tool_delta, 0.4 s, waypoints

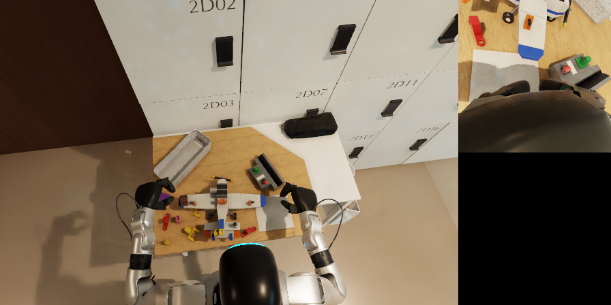R 185 1009 352, -67 71 23, -4 -34 94, 11, tips -28 75 128, -26 92 123, -56 43 54. L -194 941 343, 54 80 27, -1 -32 95, 10, tips 6 76 127, 2 91 129, 43 42 58. Camera 1115, 0 88 47, 100 0 0

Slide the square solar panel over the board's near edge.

R493478543518469502489t501506498i502495498 L517504501526527500490t499506498i499494498
